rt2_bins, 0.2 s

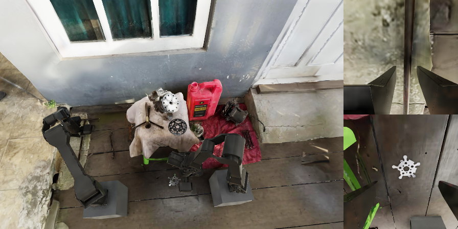R 87 -68 -202, 0 23 -97, -100 5 1, 85. L 408 531 -277, -3 -2 -100, 1 -100 2, 27. Camera -126 -22 762, 52 -3 -85, -9 -100 -2

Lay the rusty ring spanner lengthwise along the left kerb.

0 128 128 128 128 128 128 0 127 122 143 128 128 136 172
